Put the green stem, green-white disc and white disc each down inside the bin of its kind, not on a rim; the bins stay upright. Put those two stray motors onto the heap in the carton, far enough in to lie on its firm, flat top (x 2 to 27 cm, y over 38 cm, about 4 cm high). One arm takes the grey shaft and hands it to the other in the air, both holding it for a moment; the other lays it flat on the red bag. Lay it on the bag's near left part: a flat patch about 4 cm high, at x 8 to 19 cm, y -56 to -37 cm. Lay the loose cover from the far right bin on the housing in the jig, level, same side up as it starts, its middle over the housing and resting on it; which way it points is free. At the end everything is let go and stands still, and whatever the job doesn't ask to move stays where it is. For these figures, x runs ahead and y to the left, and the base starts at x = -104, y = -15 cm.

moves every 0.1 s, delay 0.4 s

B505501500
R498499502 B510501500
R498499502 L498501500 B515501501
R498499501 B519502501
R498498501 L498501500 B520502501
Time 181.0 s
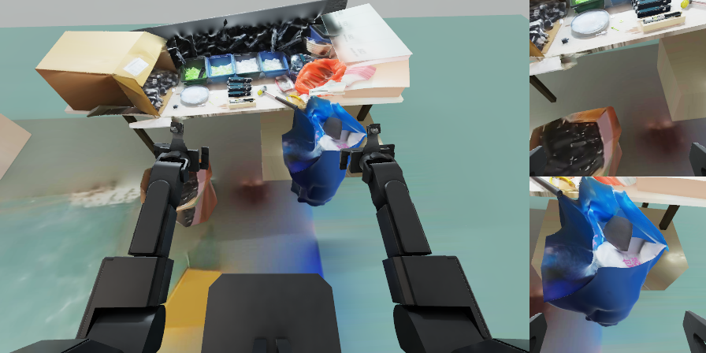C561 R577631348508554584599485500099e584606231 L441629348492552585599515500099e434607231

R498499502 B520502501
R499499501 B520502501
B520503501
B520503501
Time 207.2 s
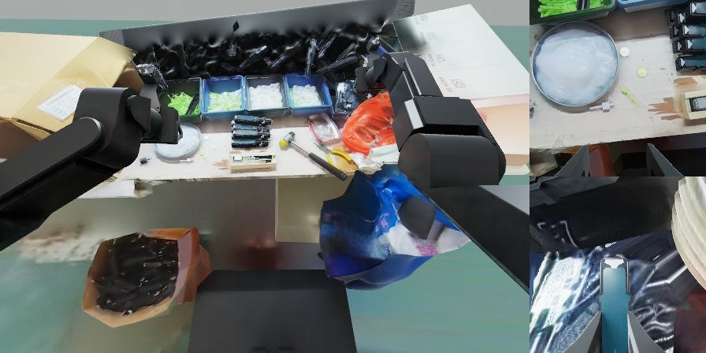C560 R576611401492581558599501512018e582568295 L444591332502587549600500496039e385558264

R492469508503499501500
R492481508504499501500
R494490506
R494490506
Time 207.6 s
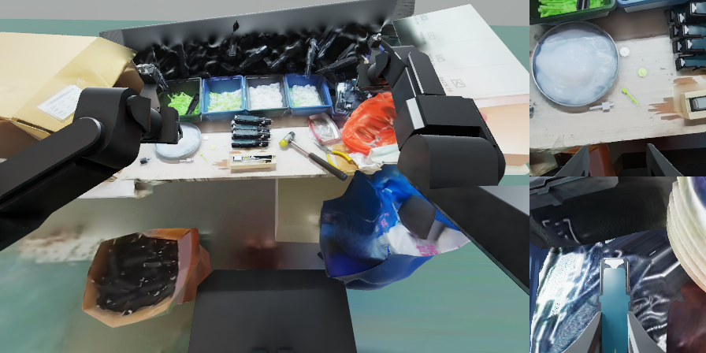C560 R577607400493583555599500512018e582569295 L444591332502587549600500496039e385558264

R494490505
R494491505
R496491505
R498493504
R500493504
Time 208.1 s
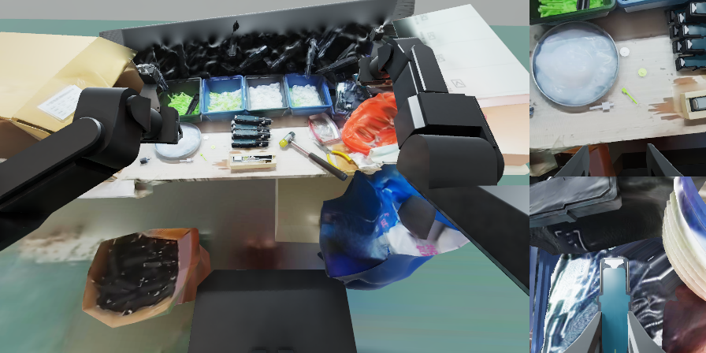C560 R576604400493583556599500512018e582569295 L444591332502587549600500496039e385558264

R500496502
hold
hold
R500502500
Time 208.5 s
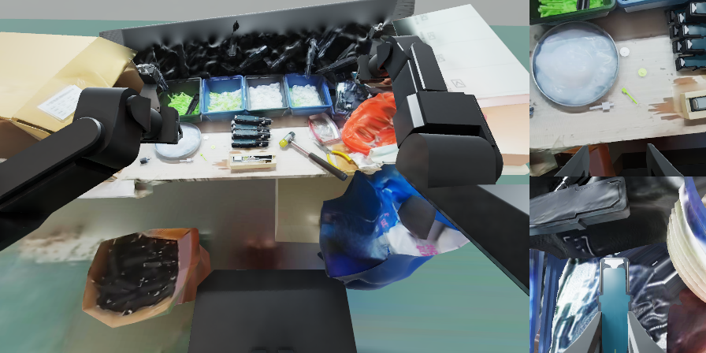C560 R575602401492582557599500513018e581568295 L444591332502587549600500496039e385558264

R500502500
R500502499
R500502499
hold
R500502500
R500502500
R500502499
R500502499
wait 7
R493501495500496500500
R485502490500492500500
R478505484500488500500
R471511477499486500500
R478509482499490499500
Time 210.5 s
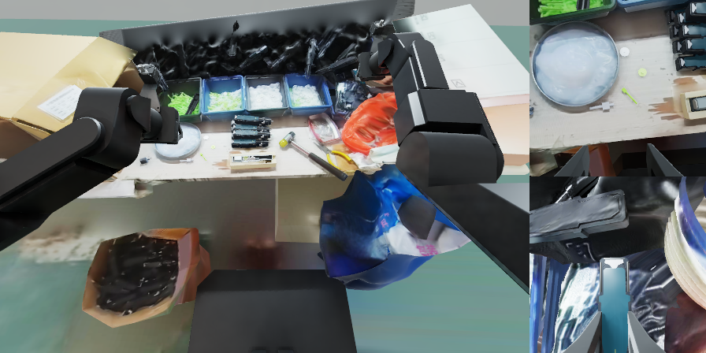C560 R574601401492581557599501514018e581568295 L444591332502587549600500496039e385558264

R477506483500489499500
R473503481500485499500
R479506483500489499500
R477509482499489499500
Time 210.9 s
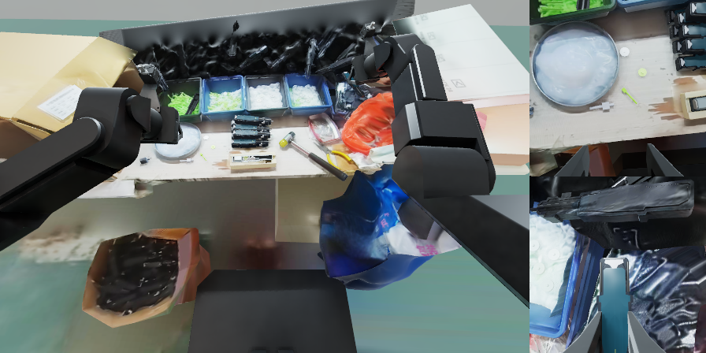C560 R565601395482582555595501530018e581573291 L444591332502587549600500496039e385558264

R472508479499486499500
R477507483500489499500
R476508482500489500500
R473508478499486500500
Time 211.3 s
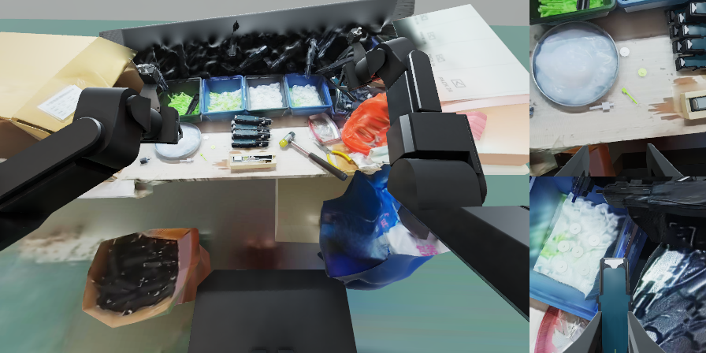C560 R556600389473581552589501545018e580577289 L444591332502587549600500496039e385558264

R478508482499489499500
R477508482499489499500
R473507479499486499500
R478508483499489499500
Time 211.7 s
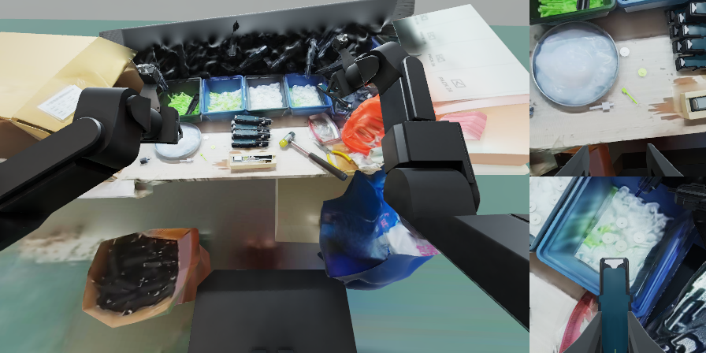C560 R545601381463581545578501563018e578580286 L444591332502587549600500496039e385558264

R476508482499488500500
R473508478499485499500e502502498
R478509482499489499500e504502498
R481511481499489497500
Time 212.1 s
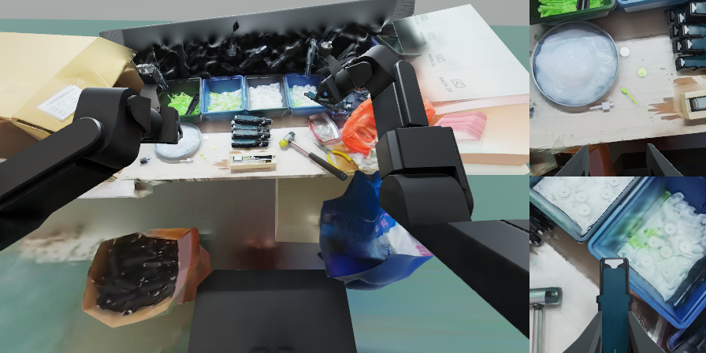C560 R537601376458582539568500573018e577581285 L444591332502587549600500496039e385558264

R477509478499487499500
R481508482499489499500
R477509481499488499500e502499502
R473508478499486499500e503496504
